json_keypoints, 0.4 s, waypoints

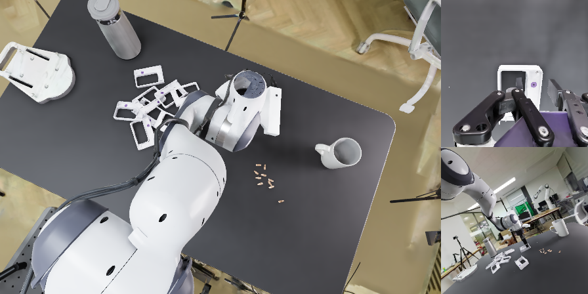R 656 -100 35, 0 0 -100, -92 -38 0, 42. Camera 400 -163 964, 18 9 -98, 47 -88 0
{"arm": {"points": [655.8, -99.1, 154.7, 684.4, -87.8, 34.7, 627.5, -111.4, 34.7]}}

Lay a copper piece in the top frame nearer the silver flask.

{"arm": {"points": [622.2, -133.4, 179.7, 639.7, -129.3, 59.7, 604.2, -137.2, 59.8]}}
